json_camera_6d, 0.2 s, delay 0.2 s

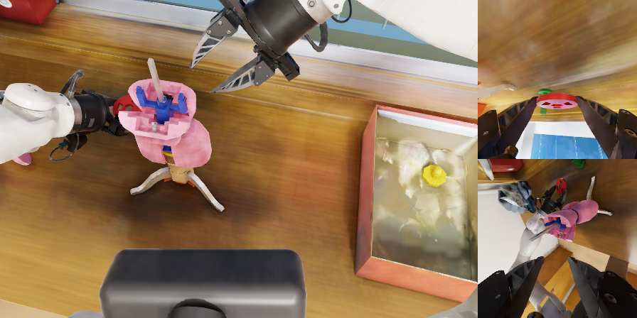R -41 -114 594, -75 48 46, 65 63 41, 45. L -243 -106 963, 44 -15 89, -79 -53 30, 68. Camera 854, -1 -49 -87
{"right": {"position": [-0.041, -0.114, 0.594], "rotation": [0.093, -0.611, 0.786, 0.655, 0.632, 0.414], "gripper": 0.045}, "left": {"position": [-0.243, -0.106, 0.963], "rotation": [-0.424, 0.835, 0.350, -0.792, -0.530, 0.304], "gripper": 0.068}}

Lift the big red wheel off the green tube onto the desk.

{"right": {"position": [-0.041, -0.114, 0.594], "rotation": [0.092, -0.611, 0.787, 0.655, 0.632, 0.414], "gripper": 0.046}, "left": {"position": [-0.285, -0.076, 0.966], "rotation": [-0.393, 0.857, 0.334, -0.823, -0.490, 0.288], "gripper": 0.027}}
